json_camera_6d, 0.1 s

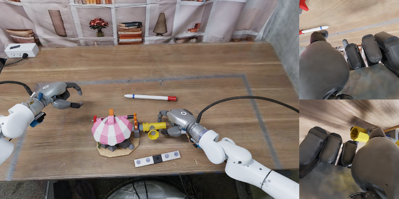R 46 111 947, -51 40 76, 6 90 -43, 26, tips -47 -146 232, -46 -182 233, -14 -138 140, 5 -143 133, 21 -150 124. L -281 0 900, 48 39 79, -26 -79 55, 41, tips -69 143 222, -68 193 222, -32 150 130, -10 154 129, 2 168 110. Camera 875, 0 -57 -82
{"right": {"position": [0.046, 0.111, 0.947], "rotation": [0.861, 0.172, 0.480, 0.061, 0.900, -0.432], "gripper": 0.026, "thumb": [-0.047, -0.146, 0.232], "index": [-0.046, -0.182, 0.233], "middle": [-0.014, -0.138, 0.140], "ring": [0.005, -0.143, 0.133], "little": [0.021, -0.150, 0.124]}, "left": {"position": [-0.281, 0.000, 0.900], "rotation": [-0.835, 0.473, 0.280, -0.264, -0.792, 0.551], "gripper": 0.041, "thumb": [-0.069, 0.143, 0.222], "index": [-0.068, 0.193, 0.222], "middle": [-0.032, 0.150, 0.130], "ring": [-0.010, 0.154, 0.129], "little": [0.002, 0.168, 0.110]}}

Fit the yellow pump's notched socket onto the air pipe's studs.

{"right": {"position": [0.040, 0.112, 0.947], "rotation": [0.860, 0.172, 0.480, 0.062, 0.900, -0.432], "gripper": 0.013, "thumb": [-0.047, -0.146, 0.233], "index": [-0.046, -0.182, 0.233], "middle": [-0.014, -0.138, 0.140], "ring": [0.005, -0.143, 0.133], "little": [0.021, -0.150, 0.124]}, "left": {"position": [-0.281, 0.001, 0.901], "rotation": [-0.835, 0.474, 0.280, -0.263, -0.791, 0.553], "gripper": 0.043, "thumb": [-0.069, 0.143, 0.222], "index": [-0.068, 0.192, 0.222], "middle": [-0.032, 0.150, 0.130], "ring": [-0.010, 0.154, 0.129], "little": [0.002, 0.168, 0.110]}}
